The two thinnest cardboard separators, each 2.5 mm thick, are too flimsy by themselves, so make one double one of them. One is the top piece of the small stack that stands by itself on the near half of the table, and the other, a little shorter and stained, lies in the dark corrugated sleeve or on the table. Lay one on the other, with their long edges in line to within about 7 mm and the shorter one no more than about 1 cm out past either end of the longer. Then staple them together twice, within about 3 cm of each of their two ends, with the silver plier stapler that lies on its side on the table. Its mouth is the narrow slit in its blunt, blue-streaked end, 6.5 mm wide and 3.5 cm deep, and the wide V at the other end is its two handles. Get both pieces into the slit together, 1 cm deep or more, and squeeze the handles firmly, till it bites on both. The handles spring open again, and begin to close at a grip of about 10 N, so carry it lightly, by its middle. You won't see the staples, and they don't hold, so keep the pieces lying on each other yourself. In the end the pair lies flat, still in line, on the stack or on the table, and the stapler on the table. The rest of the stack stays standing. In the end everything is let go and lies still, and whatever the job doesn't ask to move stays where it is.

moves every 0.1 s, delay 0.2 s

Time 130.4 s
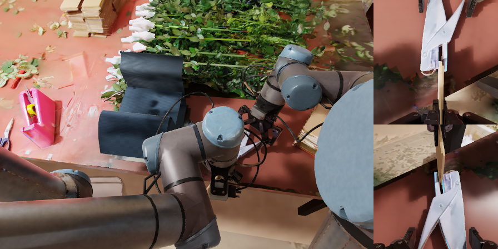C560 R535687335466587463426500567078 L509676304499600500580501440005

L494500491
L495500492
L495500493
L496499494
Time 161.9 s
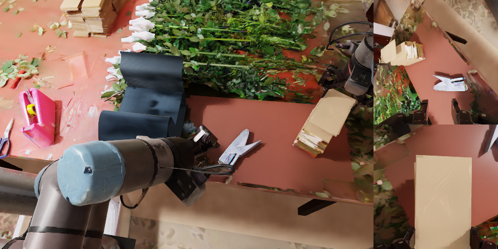C560 R596654349500600500421500561077 L504628306551576540441565452036

R500511500
R500510500
R500509500
R500508500
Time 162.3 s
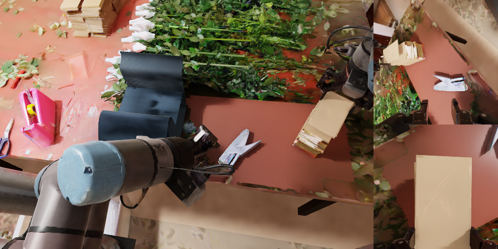C560 R596657349500600500421500561077 L504628306551576540441565452036

R500507500
R500507500
R499506500
R499506500
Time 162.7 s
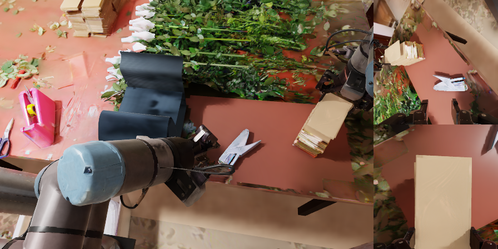C560 R596659349500600500421500561077 L504628306551576540441565452036

R499506500
R500505500
R500505501
R500505501
